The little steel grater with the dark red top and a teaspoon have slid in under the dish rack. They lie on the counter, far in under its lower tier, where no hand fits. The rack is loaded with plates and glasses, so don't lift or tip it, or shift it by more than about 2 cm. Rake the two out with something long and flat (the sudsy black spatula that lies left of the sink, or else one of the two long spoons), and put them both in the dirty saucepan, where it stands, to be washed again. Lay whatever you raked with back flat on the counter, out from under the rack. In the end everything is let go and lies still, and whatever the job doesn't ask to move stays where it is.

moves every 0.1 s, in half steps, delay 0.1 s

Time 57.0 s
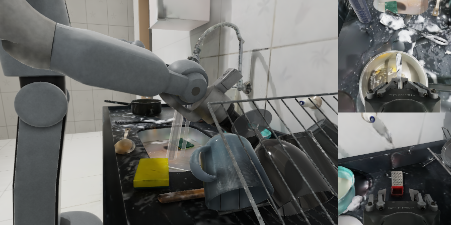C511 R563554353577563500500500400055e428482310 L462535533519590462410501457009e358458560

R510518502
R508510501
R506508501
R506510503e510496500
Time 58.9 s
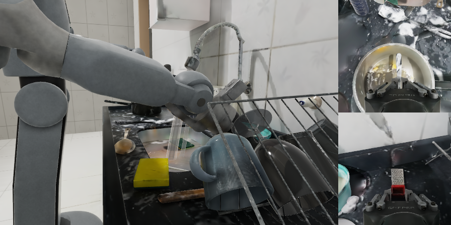C511 R566559353577564500500500400031e431484312 L462547534519590462409501458009e359461559

L500532500
L500530500e506498501
L496530499e506496501
L498522502
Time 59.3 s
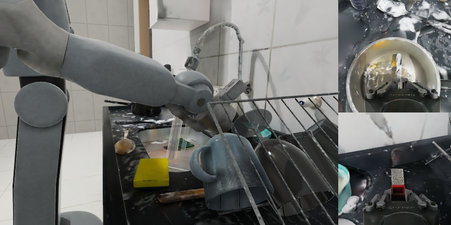C511 R566559353577564500500500400031e431484312 L462554533519590462409501458009e360462558

L502514502
Re505492495 L502510498
Re505492495 L500512498
L498516498
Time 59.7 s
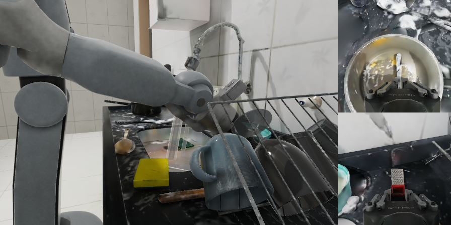C511 R566559353577564500499500400031e431483312 L462555534519590462410501457009e361463558

L498518498
L498516498
L500510500
L500506500
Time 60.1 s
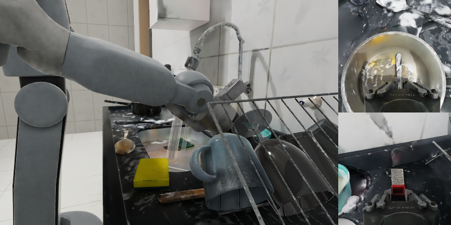C511 R566559354577564500500500400031e432483311 L462558534519590462410501457009e361463558

L500504498
L498504498
hold
hold
hold
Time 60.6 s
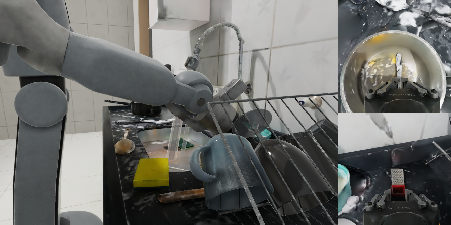C511 R566559354577564500500500400031e432482311 L462558534519590462410501457009e361464558

hold
R491472505 L500500498502500500540
R480444511 L500500498502500500540
R485454514 L500500498500500500539
R470466519498490500490 L500500500500500500520
R448470519496484501490 L500500500500500500508
